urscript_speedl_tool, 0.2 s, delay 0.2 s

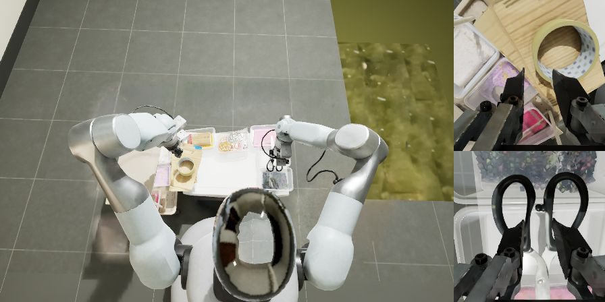R 262 1224 394, 0 99 -17, -100 0 2, 25. L -221 1096 391, 0 100 0, 75 0 -66, 26. Camera 1288, 1 94 35, 100 -1 0

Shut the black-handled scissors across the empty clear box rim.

speedl(in_tool([-0.001, -0.002, 0.001, 0.00, 0.00, 0.00]), a=5) # right
rq_move(142) # right
speedl(in_tool([0.000, 0.000, 0.000, 0.00, 0.00, 0.00]), a=5) # left
rq_move(183) # left
